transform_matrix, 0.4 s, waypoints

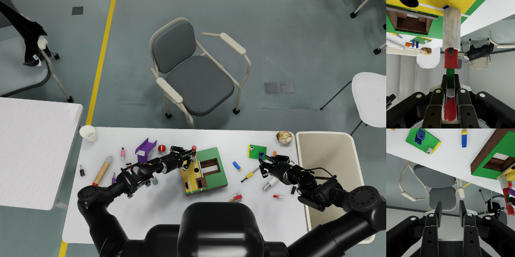R 392 -252 261, 58 38 -72, -55 83 -1, 30. L 437 63 170, 55 -71 -44, 79 61 -1, 13. Camera 28 29 1372, 41 3 -91, 6 -100 0
right matrix: -0.595 -0.554 0.583 0.392 -0.400 0.833 0.382 -0.252 -0.697 -0.006 -0.717 0.261; gripper: 0.030
left matrix: -0.274 0.790 0.548 0.437 0.339 0.613 -0.713 0.063 -0.900 -0.010 -0.436 0.170; gripper: 0.013

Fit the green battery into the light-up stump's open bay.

right matrix: -0.595 -0.553 0.584 0.392 -0.401 0.833 0.382 -0.252 -0.697 -0.007 -0.717 0.261
left matrix: -0.333 0.791 0.513 0.439 0.417 0.611 -0.672 0.063 -0.846 -0.010 -0.534 0.170; gripper: 0.000
